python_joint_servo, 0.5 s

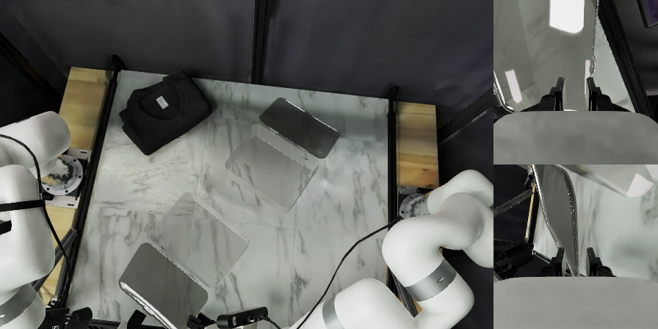R joints 44 52 -96 -82 54 -166, -353 77 54, 34 79 -50, 16 -58 -80, 26. L joints -61 32 -82 22 77 -224, -365 228 79, 58 -11 -81, -71 43 -56, 25. Camera -250 -28 1153, 30 2 -95, 11 -99 2
right.servo_j([0.764, 0.915, -1.678, -1.431, 0.937, -2.892])
right.gripper.move(0.026)
left.servo_j([-1.063, 0.562, -1.438, 0.392, 1.348, -3.904])
left.gripper.move(0.025)

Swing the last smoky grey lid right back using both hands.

right.servo_j([0.790, 0.808, -1.542, -1.436, 0.950, -2.858])
left.servo_j([-1.054, 0.520, -1.429, 0.393, 1.375, -3.885])
left.gripper.move(0.026)
